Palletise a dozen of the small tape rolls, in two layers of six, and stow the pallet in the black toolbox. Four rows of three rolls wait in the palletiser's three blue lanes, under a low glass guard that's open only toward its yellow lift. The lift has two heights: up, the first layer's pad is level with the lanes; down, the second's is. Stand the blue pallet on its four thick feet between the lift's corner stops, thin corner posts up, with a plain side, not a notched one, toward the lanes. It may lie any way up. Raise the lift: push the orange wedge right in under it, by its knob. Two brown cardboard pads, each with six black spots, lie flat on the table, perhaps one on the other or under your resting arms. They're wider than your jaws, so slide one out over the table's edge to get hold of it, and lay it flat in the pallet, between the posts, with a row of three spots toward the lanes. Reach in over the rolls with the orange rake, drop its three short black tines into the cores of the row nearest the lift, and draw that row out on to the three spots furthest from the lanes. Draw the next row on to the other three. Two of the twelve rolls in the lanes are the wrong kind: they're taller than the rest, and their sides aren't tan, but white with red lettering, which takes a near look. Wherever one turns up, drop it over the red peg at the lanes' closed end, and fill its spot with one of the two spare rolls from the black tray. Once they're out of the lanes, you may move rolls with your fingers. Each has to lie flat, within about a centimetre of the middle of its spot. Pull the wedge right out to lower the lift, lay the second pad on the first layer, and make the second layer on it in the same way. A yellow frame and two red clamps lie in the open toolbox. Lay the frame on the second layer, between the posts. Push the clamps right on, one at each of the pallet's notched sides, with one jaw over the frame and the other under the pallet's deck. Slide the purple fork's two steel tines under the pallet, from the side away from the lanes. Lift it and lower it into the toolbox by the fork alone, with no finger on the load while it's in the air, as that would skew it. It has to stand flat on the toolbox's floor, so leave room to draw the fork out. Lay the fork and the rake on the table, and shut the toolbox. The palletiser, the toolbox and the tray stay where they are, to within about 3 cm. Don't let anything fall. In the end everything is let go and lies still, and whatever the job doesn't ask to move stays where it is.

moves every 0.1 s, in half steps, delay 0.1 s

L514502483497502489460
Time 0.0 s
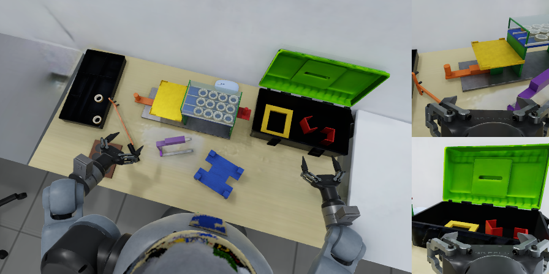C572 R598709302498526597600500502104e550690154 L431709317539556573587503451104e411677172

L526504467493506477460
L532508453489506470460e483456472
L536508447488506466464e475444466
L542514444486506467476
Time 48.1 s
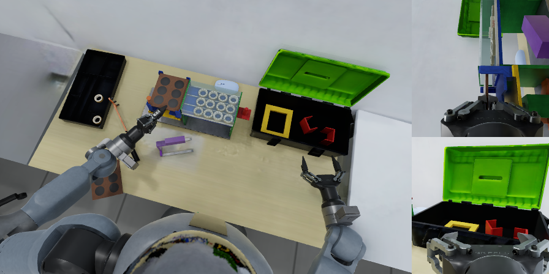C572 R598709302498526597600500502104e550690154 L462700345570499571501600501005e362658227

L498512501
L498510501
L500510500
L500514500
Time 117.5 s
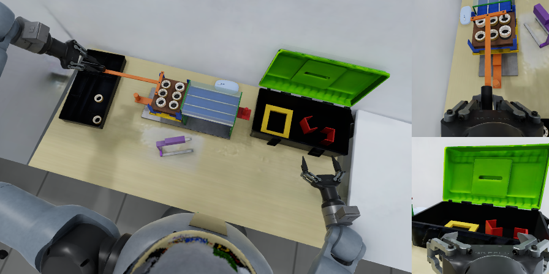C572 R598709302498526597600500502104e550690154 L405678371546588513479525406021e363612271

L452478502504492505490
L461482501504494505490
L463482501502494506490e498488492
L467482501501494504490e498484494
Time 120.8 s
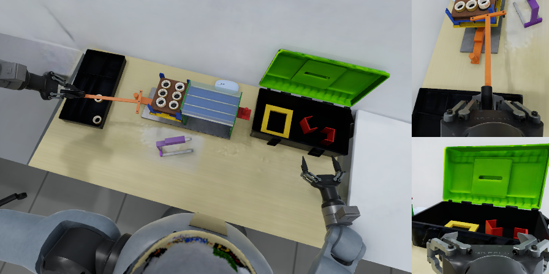C572 R598709302498526597600500502104e550690154 L385693353544588519489527404021e356632248

L498562451498500494490
L503536468e497508470
L502534470501500496490e498498471
L499548461500500494490
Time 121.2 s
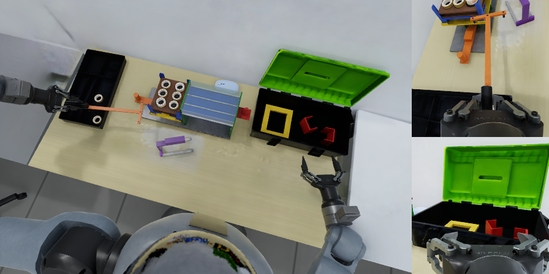C572 R598709302498526597600500502104e550690154 L385701346547586519490527404021e356637241

L497564447496500493490
L500538466
L501536468499500496490e499492475
L501548460500500494490e497490470
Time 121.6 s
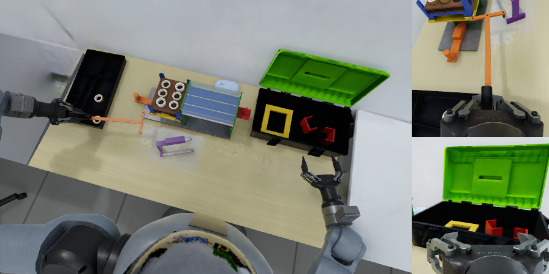C572 R598709302498526597600500502104e550690154 L385710339551584519491527404021e356640235

L494562445496498495490
L497540463
L501540475499500496490
L500546479e498486499
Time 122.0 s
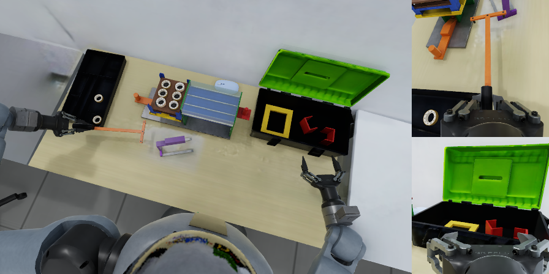C572 R598709302498526597600500502104e550690154 L384720331553582519492527404021e356639230

L496552472e498486499
L497542476498500499490
L499532484
L497526490
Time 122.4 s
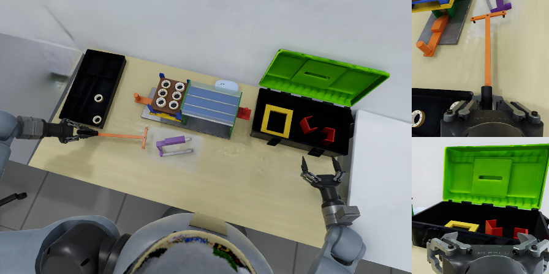C572 R598709302498526597600500502104e550690154 L384728328555581519492527404021e355638229

L497522497
L498518499
L498514501
L500512500
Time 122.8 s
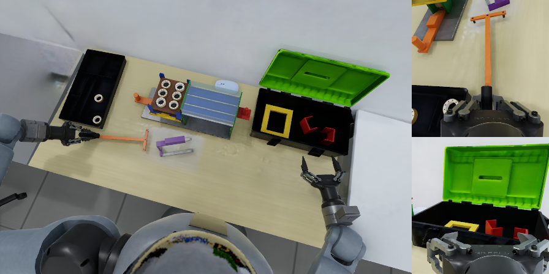C572 R598709302498526597600500502104e550690154 L384732327555581519493527404021e355638230

L499512498
L499514498
L500512500
L500506500e502512501
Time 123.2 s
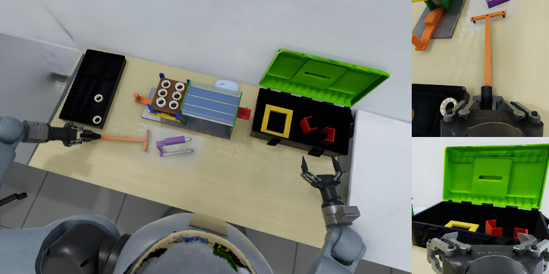C572 R598709302498526597600500502104e550690154 L384735327555581519493527404021e355638231

L498502499e502514499
L498502499
L499504496
L499502496
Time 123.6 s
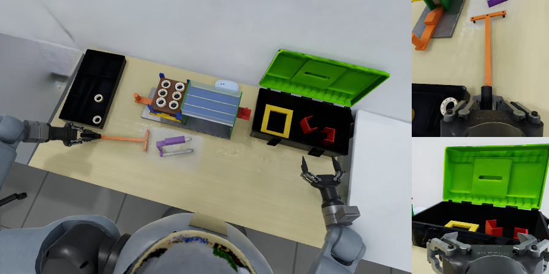C572 R598709302498526597600500502104e550690154 L384735327555581519493527404021e355639231

L499502496
L499502496
L499502496
L499502496
hold
hold
L499502498498500501514
L499502498498500501509
L500500500500500500507
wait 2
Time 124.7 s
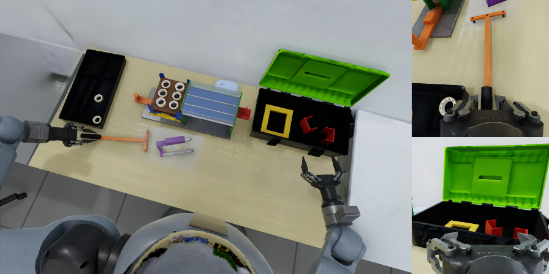C572 R598709302498526597600500502104e550690154 L384735327555581518492527404030e356639231

hold
L489484497
L477468492
L476440503500504500500
L478420511501506502500
L508440533502510506500
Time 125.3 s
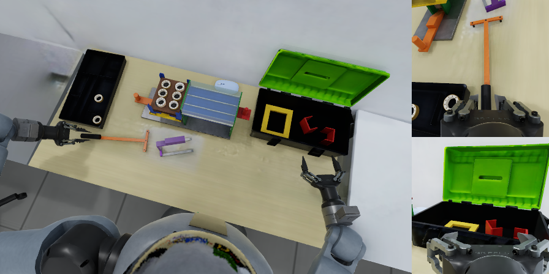C572 R598709302498526597600500502104e550690154 L380727326555582517491526404030e355638230

L540472544500512508500
L556482548500516508500
L537488533501510504500e497468545
L536486531501510504500e499466544
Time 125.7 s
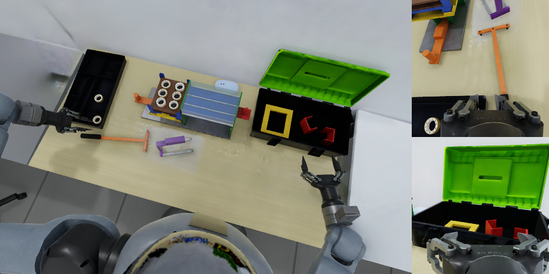C572 R598709302498526597600500502104e550690154 L386720334552584513481526405030e355633238

L543488533498514507500
L557478545500516508500
L537490526500510506500
L538488522500510506500
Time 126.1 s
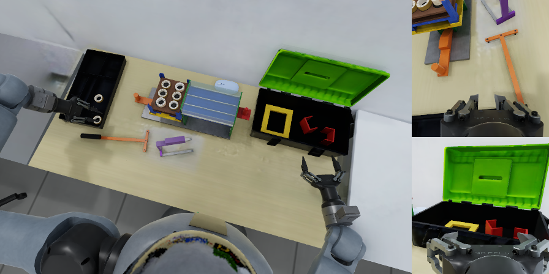C572 R598709302498526597600500502104e550690154 L395716342549587508472525407030e355626249

L550484529498514507500
L563476537500520508500
L538488522500512506500
L539488518498512507500
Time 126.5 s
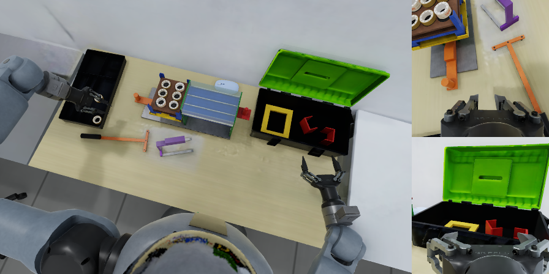C572 R598709302498526597600500502104e550690154 L405713348545589504461523411030e358620260

L551484522498516509500
L564474531501520510500
L541486519500512506500
L544484516500512506500
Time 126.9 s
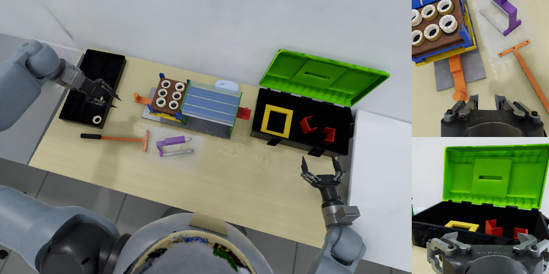C572 R598709302498526597600500502104e550690154 L414709352540592499451520415030e362614270

L551482516499516511500
L567472522499522511500
L544482514500514506500
L541484511500514508500
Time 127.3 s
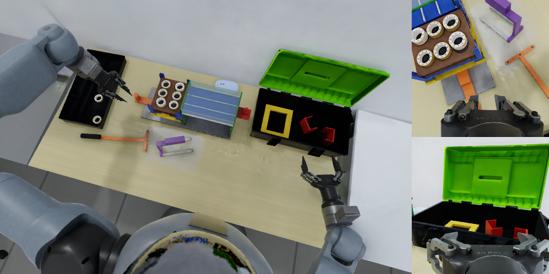C572 R598709302498526597600500502104e550690154 L425705356534594494440516422030e369608280

L553480509499518511500e544460549
L569470513500524513500e557450558
L538482508500514508500
L537482499500514508500
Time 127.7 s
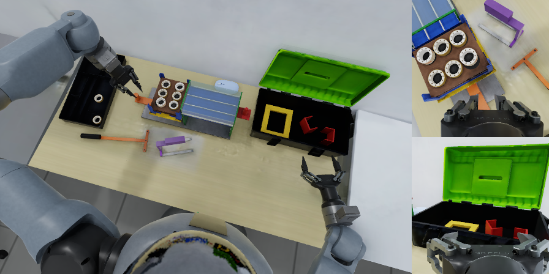C572 R598709302498526597600500502104e550690154 L436701358526596490429511430030e377601289

L550476493499518511500
L563470494501522510500
L537480497500514506500
L525486493500510506500e531464514
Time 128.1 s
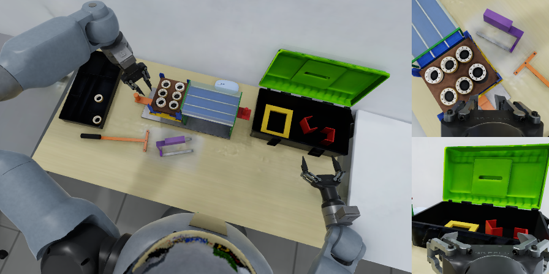C572 R598709302498526597600500502104e550690154 L445697356518598487421506439030e384596294

L526484490500510506500e533460511
L528482490502512506500
L521490492499510504500
L516492491499506504500
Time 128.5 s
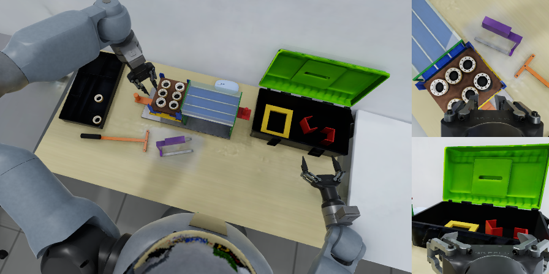C572 R598709302498526597600500502104e550690154 L450694355513598486417503445030e389591297

L515492495501504502500e524472503
L513492494501506502500e524468503
L508492498501506504500
L510494497
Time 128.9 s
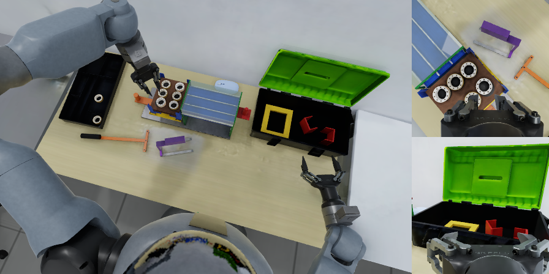C572 R598709302498526597600500502104e550690154 L452693353510598485415501448030e393587298

L511494495499504502500
L509494495e521478502
L506496500e516480499
L499498502
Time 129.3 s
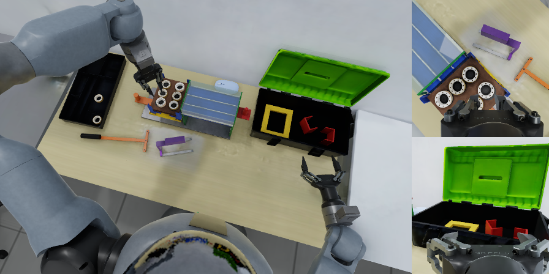C572 R598709302498526597600500502104e550690154 L454692352509598484413500450030e396584298

hold
hold
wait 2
L504512499502500499518
L505526494502500499518
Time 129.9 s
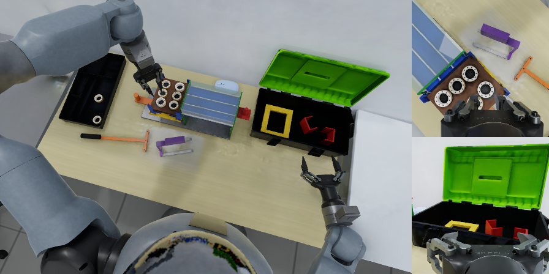C572 R598709302498526597600500502104e550690154 L455692353509599486413500450035e397584299

L501536489498500501513
L499536490
L498530494
L501522496e510500505
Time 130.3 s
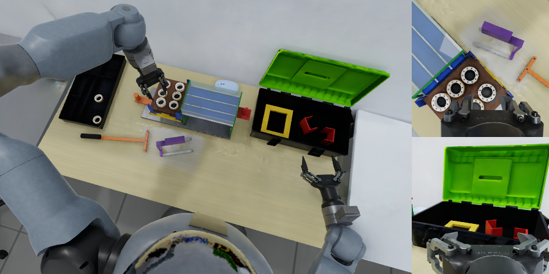C572 R598709302498526597600500502104e550690154 L455699352509598485413500450047e397585300

L501520496e510498505
L501516496
L501514496
L498514494
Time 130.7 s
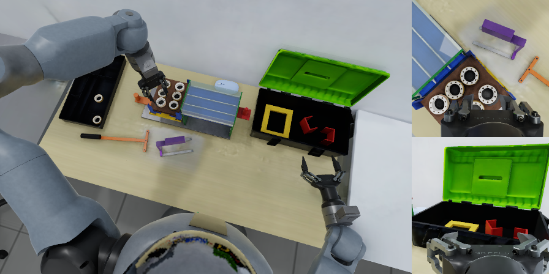C572 R598709302498526597600500502104e550690154 L455701351509598485413500450047e398586300

L499514496
L499514496
L499510496
L499506498
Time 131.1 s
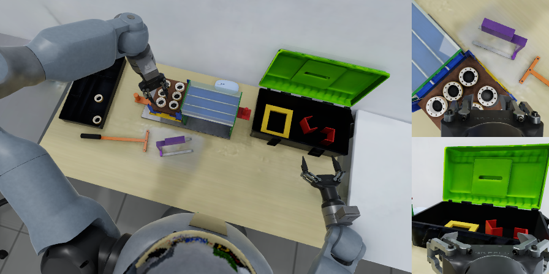C572 R598709302498526597600500502104e550690154 L455703351509598485413500450047e398586301

hold
hold
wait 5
L500500500500500500460
L500500500500500500460
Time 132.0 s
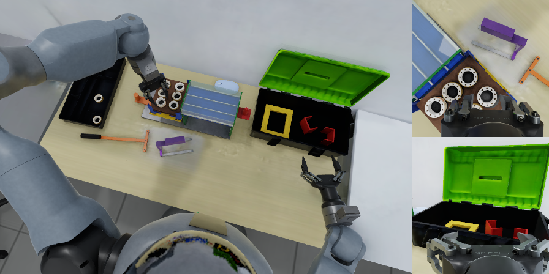C572 R598709302498526597600500502104e550690154 L455704351509598485413500450042e398586301

L500500500500500500464
L500500500500500500467
L500500500500500500467
L500500500500500500467
